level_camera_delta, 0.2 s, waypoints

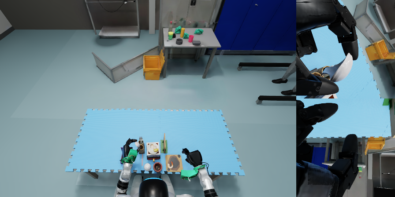R 219 994 323, -26 85 45, -43 -52 74, 39, tips -3 59 135, -5 105 133, -43 38 56. L -100 959 390, 73 39 57, 50 27 -82, 41, tips 9 -62 134, 7 -109 136, -38 -38 67. Camera 1182, -2 77 64, 100 3 0

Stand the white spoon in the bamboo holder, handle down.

R500500500500500500506t500500500 L504508520479482487459t500500500i500499500
